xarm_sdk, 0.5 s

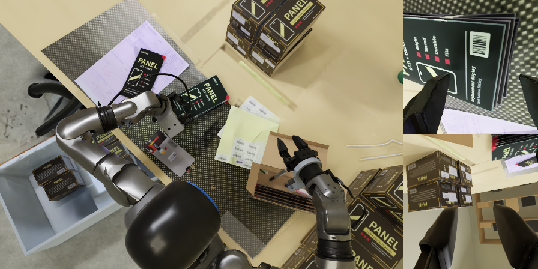R 316 -62 192, 41 71 -58, -82 56 10, 33. L 222 233 40, 37 -15 -92, -86 31 -40, 64. Camera 80 7 916, 15 13 -98, 65 -76 0
right.set_servo_cartesian([315.7, -62.5, 192.0, 170.1, 54.0, -132.2])
right.set_gripper_position(348)
left.set_servo_cartesian([221.7, 232.8, 40.3, -156.2, -0.6, -110.3])
left.set_gripper_position(669)

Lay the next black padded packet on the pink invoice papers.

right.set_servo_cartesian([315.7, -62.5, 192.0, 170.0, 54.0, -132.4])
right.set_gripper_position(351)
left.set_servo_cartesian([222.7, 234.3, 32.0, -156.0, -0.3, -110.1])
left.set_gripper_position(671)
